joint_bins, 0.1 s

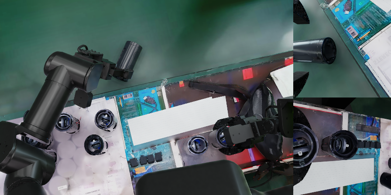R joints -64 -84 123 -132 -16 20 16, 152 -209 115, 1 47 -88, 100 -1 0, 62. L joints -48 21 -59 -67 -130 -59 12, 484 52 75, 14 -43 -89, 63 73 -25, 94. Camera 156 39 1206, 17 -5 -98, -26 -97 0

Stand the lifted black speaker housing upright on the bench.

129 129 128 129 128 127 127 72 127 127 128 132 128 130 131 229
